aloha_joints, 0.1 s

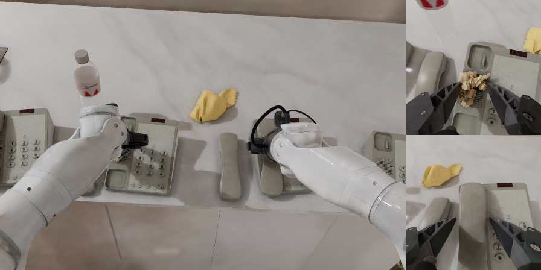R joints -19 -53 2 -67 104 25 -33, 642 -211 68, 63 1 -78, 1 -100 0, 64. L joints 29 -64 -29 -60 -96 40 44, 639 169 61, 54 -1 -84, 6 -100 5, 47. Camera 24 16 862, 63 -5 -77, -3 -100 5
[0.509, -1.124, -0.505, -1.049, -1.673, 0.706, 0.773, 0.61, -0.329, -0.919, 0.037, -1.170, 1.821, 0.445, -0.580, 0.84]

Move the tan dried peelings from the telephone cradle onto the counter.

[0.509, -1.124, -0.505, -1.049, -1.673, 0.706, 0.773, 0.03, -0.328, -0.919, 0.040, -1.172, 1.822, 0.443, -0.585, 0.84]
